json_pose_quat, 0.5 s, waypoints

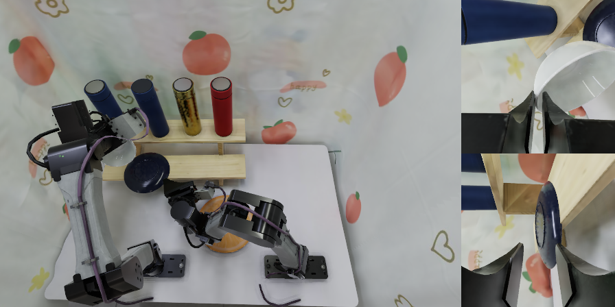R 251 196 107, 92 36 -14, -8 -17 -98, 39. L 280 337 340, 73 12 -67, -53 -51 -67, 8. Camera -126 -29 927, 52 1 -85, 1 -100 -1
{"right": {"position": [0.251, 0.196, 0.107], "rotation": [0.516, -0.650, 0.385, -0.403], "gripper": 0.039}, "left": {"position": [0.280, 0.337, 0.340], "rotation": [0.246, -0.808, 0.427, -0.324], "gripper": 0.008}}

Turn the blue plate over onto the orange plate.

{"right": {"position": [0.223, 0.235, 0.085], "rotation": [0.552, -0.630, 0.391, -0.381]}, "left": {"position": [0.279, 0.333, 0.337], "rotation": [0.229, -0.807, 0.437, -0.324], "gripper": 0.000}}
